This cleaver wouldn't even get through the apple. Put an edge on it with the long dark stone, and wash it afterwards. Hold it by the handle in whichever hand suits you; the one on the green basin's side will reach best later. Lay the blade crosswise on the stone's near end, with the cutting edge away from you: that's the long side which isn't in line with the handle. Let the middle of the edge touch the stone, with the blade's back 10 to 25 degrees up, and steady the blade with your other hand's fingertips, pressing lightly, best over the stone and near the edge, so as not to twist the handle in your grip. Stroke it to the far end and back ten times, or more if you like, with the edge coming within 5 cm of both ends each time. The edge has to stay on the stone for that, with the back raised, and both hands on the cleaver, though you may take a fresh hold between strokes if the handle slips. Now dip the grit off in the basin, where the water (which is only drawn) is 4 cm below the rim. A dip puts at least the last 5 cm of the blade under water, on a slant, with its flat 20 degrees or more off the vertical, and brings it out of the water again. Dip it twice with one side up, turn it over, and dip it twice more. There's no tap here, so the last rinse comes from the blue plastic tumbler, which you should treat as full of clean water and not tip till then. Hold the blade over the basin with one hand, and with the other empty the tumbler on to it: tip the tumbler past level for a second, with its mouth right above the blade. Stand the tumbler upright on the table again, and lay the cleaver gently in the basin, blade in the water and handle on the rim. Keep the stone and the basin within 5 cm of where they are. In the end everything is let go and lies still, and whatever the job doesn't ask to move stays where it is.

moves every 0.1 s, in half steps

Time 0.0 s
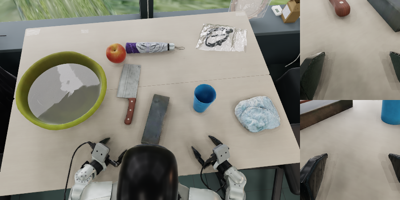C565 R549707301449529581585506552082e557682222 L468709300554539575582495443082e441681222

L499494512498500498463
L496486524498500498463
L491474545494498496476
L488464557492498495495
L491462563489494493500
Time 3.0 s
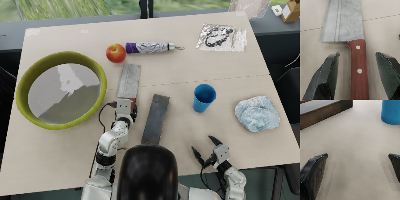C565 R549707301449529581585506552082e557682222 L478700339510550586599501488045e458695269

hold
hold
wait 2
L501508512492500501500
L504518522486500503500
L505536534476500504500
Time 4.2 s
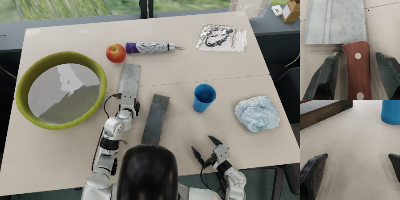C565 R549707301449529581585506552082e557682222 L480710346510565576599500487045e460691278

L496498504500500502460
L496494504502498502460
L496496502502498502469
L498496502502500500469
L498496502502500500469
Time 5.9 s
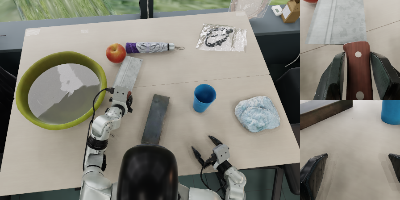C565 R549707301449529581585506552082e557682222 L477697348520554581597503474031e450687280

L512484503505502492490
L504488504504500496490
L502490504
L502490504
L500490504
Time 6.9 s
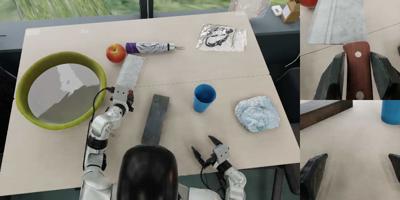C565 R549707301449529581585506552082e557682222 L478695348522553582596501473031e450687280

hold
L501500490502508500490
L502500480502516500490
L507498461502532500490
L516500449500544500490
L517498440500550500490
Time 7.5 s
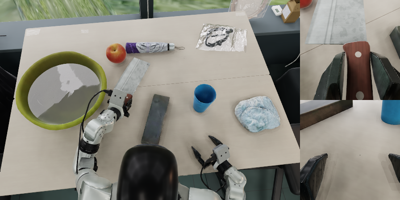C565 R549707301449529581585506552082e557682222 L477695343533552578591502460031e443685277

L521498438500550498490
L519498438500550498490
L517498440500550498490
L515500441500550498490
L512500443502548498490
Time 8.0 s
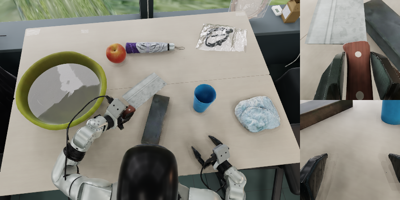C565 R549707301449529581585506552082e557682222 L480695329562554557567501426031e429678269

L510500443502548498490
L508502443504548500490
L508504443502548500490
L504508446502546500490
L502510446500546500490
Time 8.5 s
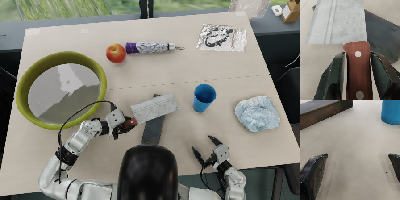C565 R549707301449530581585506552082e557682222 L483696316580552530535502406031e424672265

L502512444500546500490
L500516446498542500490
L498518452498536502490
L497518462498528502490
L496522476498516502490
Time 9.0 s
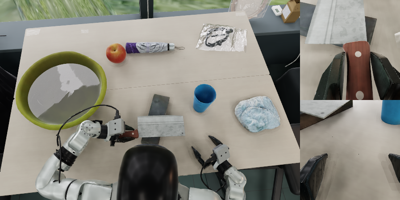C565 R549707301449530581585506552082e557682222 L484698305585553506505503400031e423671264

L495526488496506500490
L494526496496500498490
L494520498
L494518498
L496520498
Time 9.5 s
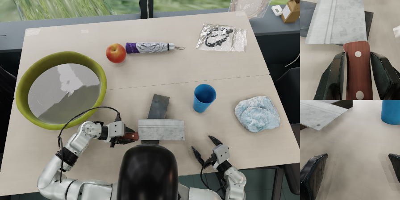C565 R549707301449530581585506552082e557682222 L484701305585552503502504400031e424673263

L496524498
L494524500
L494518500
L494512498
L494510498494496500490
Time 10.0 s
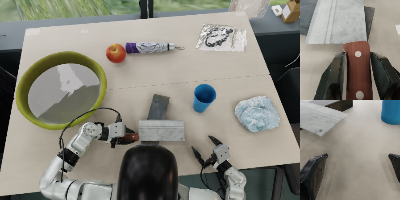C565 R549707301449530581585506552082e557682222 L484703305585552503501504400031e425674263

L494508498494496500490
L494508498494496500490
L494508498494496500490
L494508498494496500490
L494506498
L496506498
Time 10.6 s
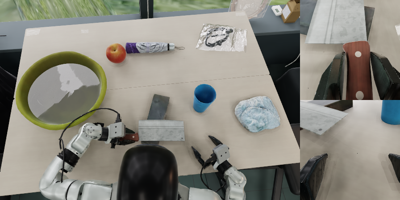C565 R549707301449530581585506552082e557682222 L484704304586551503502503400031e425674263

L496506500
L496504500
hold
hold
hold
L500500500500500502514
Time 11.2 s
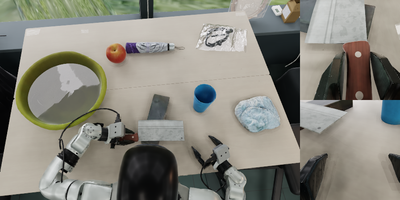C565 R549707301449530581585506552082e557682222 L484704304585552503503501400032e425674263

L500500500500500502514
L500500500502500500513
L504498500
L504496500
L502496502
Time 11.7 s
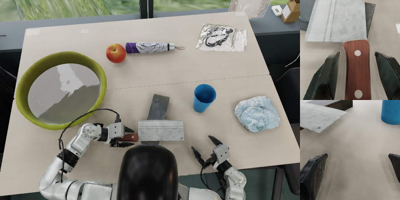C565 R549707301449530581585506552082e557682222 L483705304585552504503501400045e424674262

L502498500
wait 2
L494486500
L486474499
L474460496506500504500
L465452493515498507500
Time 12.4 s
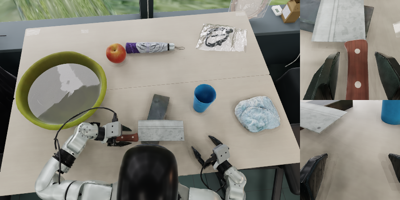C565 R549707301449530581585506552082e557682222 L480700304584554505503504400045e423671261

L469464492529496510500
L480478496541496511500
L484490497547496512500
L480494500551496516500
L480494500552494518500
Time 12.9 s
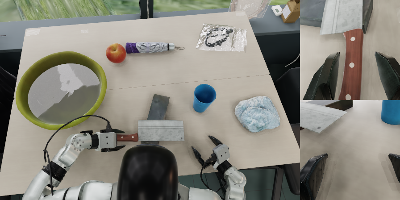C565 R549707301449530581585506552082e557682222 L475698302578558524506531405045e419666250

L480494500552494518500
L482496499550492518500
L482500497548492518500
L484502497548490518500
L484504495546490518500
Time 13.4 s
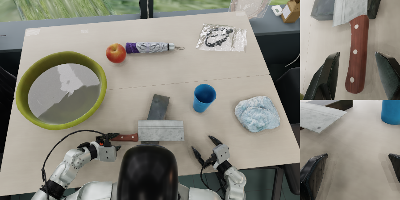C565 R549707301449530581585506552082e557682222 L470698301568554550507563423045e422666237

L486506495546488518500
L485508493544488519500
L489512491542486519500
L491514487540486519500
L493514487537484517500
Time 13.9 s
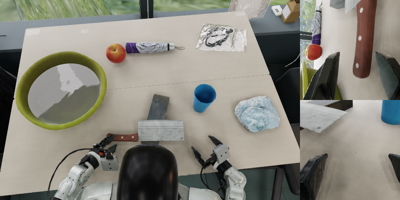C565 R549707301449530581585506552082e557682222 L466699301553540575506586450045e428669225

L495514486537486515500
L499512488525492510500
L499516486523492510500
L497516484525488512500e546516468
L499518484519490509500e542516473
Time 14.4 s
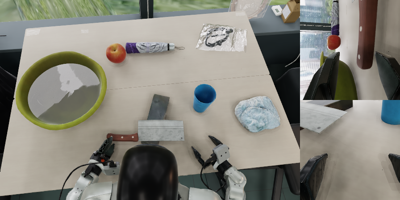C565 R549707301449530581585506552082e557682222 L464699301542525587502596471045e436672219

L505514486506498506500
L509510489
L507508491
L507508491
L507508491
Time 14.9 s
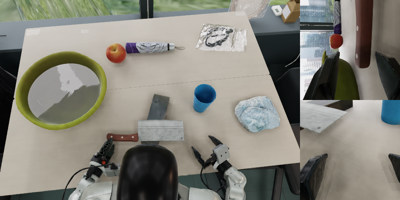C565 R549707301449530581585506552082e557682222 L464701300540523589499597476045e438673217

L505506492
L502504496
hold
hold
hold
L507508509
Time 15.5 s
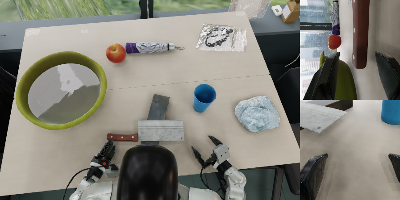C565 R549707301449530581585506552082e557682222 L465701299541524588500597474045e438674218

L516518519
L523522534
L525522542
L526516550
L526512550
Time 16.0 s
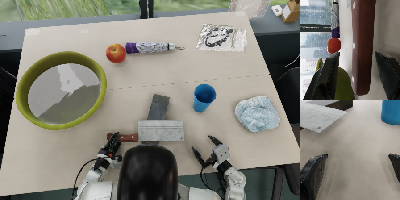C565 R549707301449530581585506552082e557682222 L470704308541523588500597475045e440682224

L516508531
L507506511
L500500502498500500460
L500492502500500500460
L500488502502500500469
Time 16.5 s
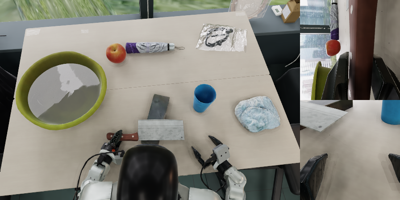C565 R549707301449530581585506552082e557682222 L471704311541524588500597474021e441685227

L500488502500500500479
L500484502502500500479
L500480502502498498480
L500478504
L500476504
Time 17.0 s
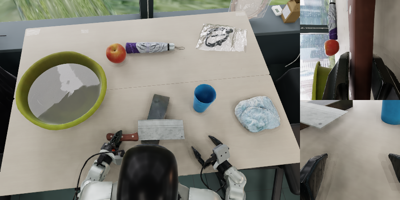C565 R549707301449530581585506552082e557682222 L471704310540526588499596472021e441685226

L500468506
L500460506506500498490
L500446506506500498490
L500436506506500498490
L500448506506500498490
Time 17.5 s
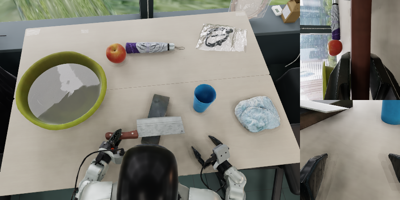C565 R549707301449530581585506552082e557682222 L471698310540528587498595470018e440684226

L498466504508500497482
L504476504508500495482
L504480504508500495482
L504478506508500495490
L506480506508502497490
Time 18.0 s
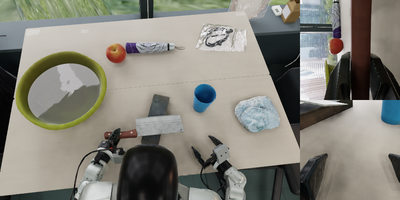C565 R549707301449530581585506552082e557682222 L471696310540527588499596471018e440683226

L504482506508502497490
L502488504
L500494502
hold
hold
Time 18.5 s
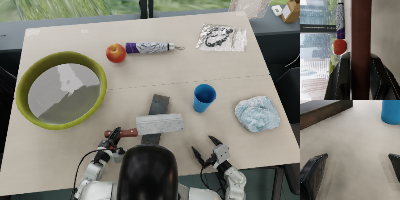C565 R549707301449530581585506552082e557682222 L471694311541524588500596473018e439683226

hold
hold
R498496496506496494460 L496500494498502500490
R495492490509494487460 L493502489496504498490
R491484483518488476464 L486504479494508498490
R488478477524484470484 L484502473494512496490
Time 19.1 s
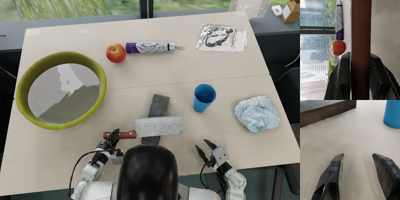C565 R548706299448529580583496556036e557682220 L470694308544526586499596472018e437680225

R488472475529482464494 L480504470492514497490
R488472473529482464500 L476506472490512497490
R486474473531482463500 L476504472492512497490
R484474475531480463500 L476504472492512497490
R482478473529480464500 L474506470492512497490
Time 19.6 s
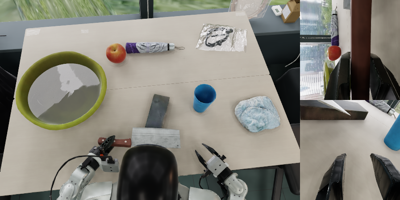C565 R545700293444526579569463562034e555680217 L466695302554530579497594467018e431671223

R480480472527480462500 L474508472490512497490
R476482472529482464500 L478510480492508497490
R474484472529482464500 L483512487494506498490
R472486472529482464500 L487514493
R470488470529482462500 L487516493e506506496
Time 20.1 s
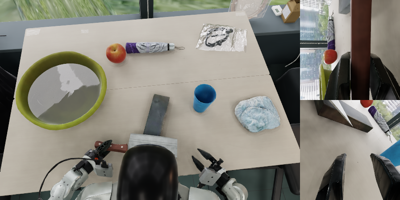C565 R540697288440525576547434559034e552679214 L464696299559531574496593464018e429667223

R466490471529482464500 L490516495e508510495
R464492471527480464500 L492520497
R466494473525482466500 L492520499
R470496476522484470500 L494518496
R474498480518488476500 L494516496
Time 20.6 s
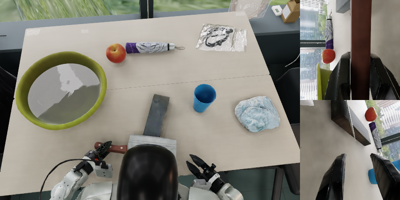C565 R533695283437526574522415548034e546680212 L463699298559532574496593464018e430668223

R483500485511492485500 L494512496
R487500487507494489500 L494512498
R487498489507494489500 L494510496
R485498487509494487500 L494512496
R483498487511494487500 L494512496
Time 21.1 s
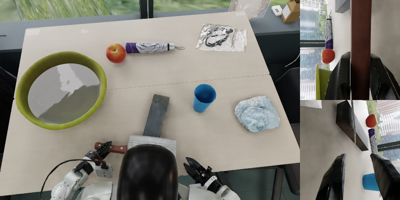C565 R530695280436527572510410542034e544681212 L463699298559532574496593464018e430669223

R483498487511492487500 L496512498
R487500489507494491500 L494510498
R493500492 L494508498
R496498496 L494508496
R498498498 L494508496
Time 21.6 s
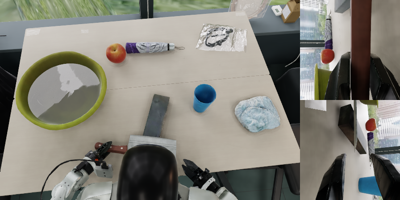C565 R528695279436527572503408538034e542682212 L463700298559532574496593464018e430669223

L496506498
L496506498
L496504498
L496504498
L498504500
L498504500
L498504500
L498504500
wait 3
R491502507500498502500
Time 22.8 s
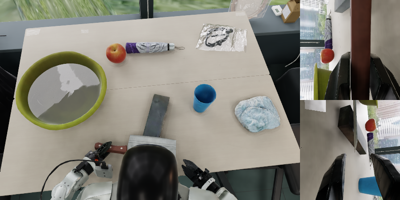C565 R528694279435526572504408538034e542682212 L463700298559532574496593463018e430669223

R479504514500496502500
R464508525500492502500
R456512530500488500500
R458512529500488500500
R464512523500490500500
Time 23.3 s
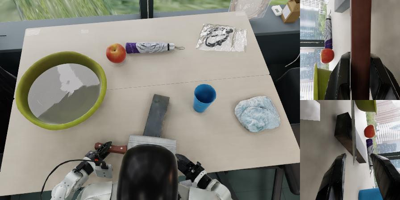C565 R521695284431524568505407537034e540686216 L463700298559532574496593463018e430669223

R473510514500494498500
R479508512
R483508511
R483506513
R483506513
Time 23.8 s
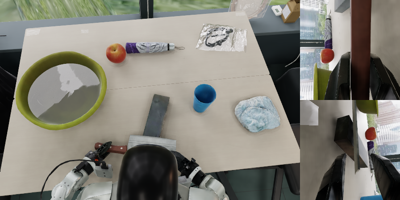C565 R517697287430524567505408538034e538688219 L463700298559532574496593463018e430669223

R483506513
R487504509
R492502505
R496500502
R496502502502496498467
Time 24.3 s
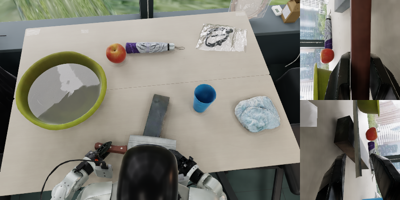C565 R516697288430524567505408538027e536689220 L463700298559532574496593463018e430669223

R496504500502496498467
R496506500500496498481
R496504500
R496504500
R496504500
R496504500
R496504500
R496504500
R496504500
R496504500
R496504500
R504504530 L506500528
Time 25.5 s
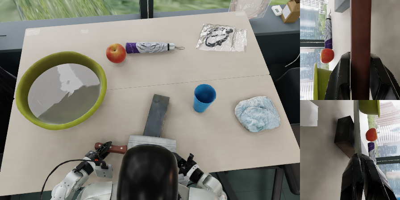C565 R516698288430524567504407537002e537689220 L463700298559532574496593463018e430669223

R513504557 L515498557
R518506577 L520500575
R520506579 L522500577
R520506579 L522502575
R522506578 L522502575
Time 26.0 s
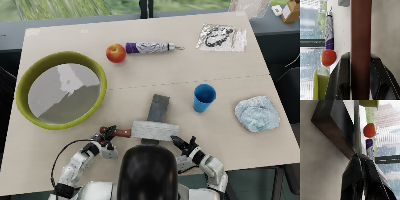C565 R519698305429524566503407537002e544694235 L466700315558532575496593463018e428679238

R522506578 L524500574
R522506580 L524500574
R522506580 L524500572
R524506580 L524500574
R525506582 L526500574
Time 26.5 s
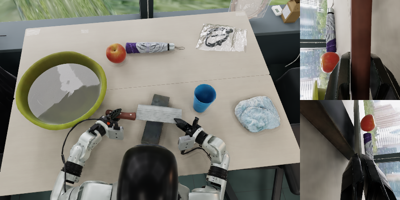C565 R523697322428523566504407537002e550693250 L471700333557533575496592462018e430684253

R510506525 L511500517
R495508468 L497502460
R485506431 L488496425
R482502425 L486494421
R480502425 L484490421
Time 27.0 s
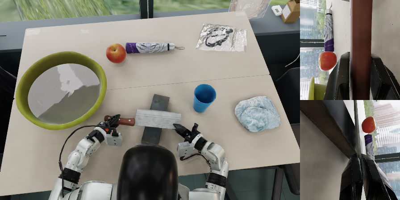C565 R522698313429523566505407537004e548694243 L469701324558533575497592461019e429682246

R480500425 L484488423
R480500425 L484486423506502500490
R480498423 L484488423506504500490
R480500423 L484488425506504500490
R480500423 L484490425
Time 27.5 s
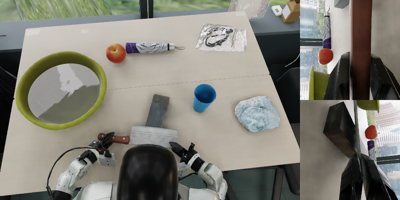C565 R517698298429524566505408538004e542692228 L465701307558533574497592461019e428674231

R480502423 L484490423
R494502480 L498492480
R511500537 L513492537
R522502577 L524494572
R524506580 L524500574
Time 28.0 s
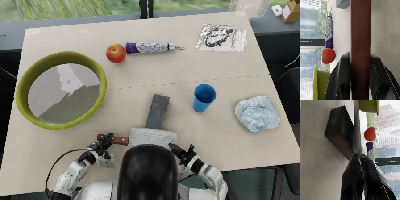C565 R517698298428523566503407536002e542692228 L464700308558531575496593464018e428675231

R522506580 L524500574
R522506580 L524500574
R524506580 L524500574
R524506580 L526500574
R525506582 L526500574
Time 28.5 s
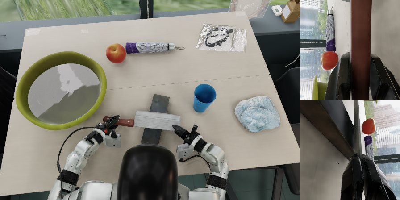C565 R522697315428523566503407537002e549694244 L469700326558532575496593463018e428682247

R525506582 L526500574
R525506582 L526500574
R510508525 L511500517
R495508468 L495502460
R485506431 L486496425
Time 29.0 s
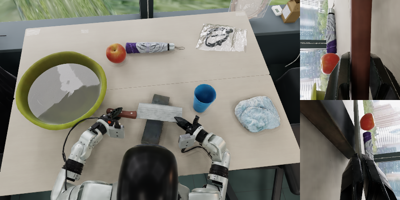C565 R523698321428523566505407537003e551692250 L471701331558532575497593463018e430683253

R482502425 L484494421
R482500425 L484490421
R482500425 L484490423
R482500425 L484488423
R482500425 L484488423
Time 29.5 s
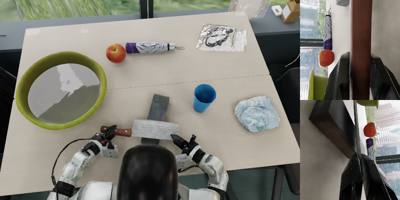C565 R519698303429523566505408538004e545693233 L466702313558533574497592462019e427677236

R482500425 L484488423
R482502423 L484490425
R482502423 L484492425
R494502480 L499492482
R509502537 L511492537
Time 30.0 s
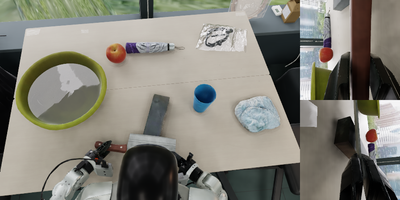C565 R515698289429524566504407538003e539689220 L462701299558532575497593463019e429669224

R520502577 L522494573
R524506580 L524498574
R524506580 L524500574
R524506580 L524500574
R524506580 L524502574
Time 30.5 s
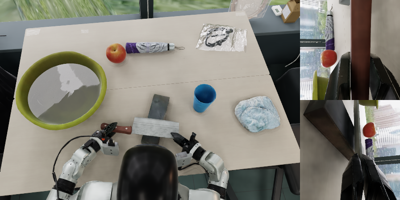C565 R520698308428523566503407536002e547693238 L467700319558532575496593463018e428679241

R525506582 L524500574
R527506582 L524500574
R527506582 L526500574
R527506582 L526500574
R512508525 L511502517
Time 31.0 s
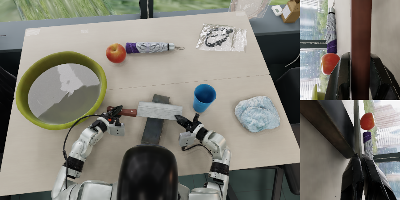C565 R524697325428523565503407537002e552692252 L472700335558532575496593463018e430683256

R497510468 L495502460
R487506431 L486496425
R484502427 L484492421
R482500427 L484492421
R482500427 L484490423
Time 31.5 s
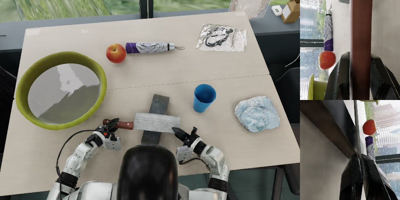C565 R520698310428523566504407538004e549693239 L468702320558533575497592462019e427679243

R482500425 L484488423e487454431
R482500425 L484490423e491450433
R482502423 L484490425
R482502425 L484490425
R482502423 L484492423
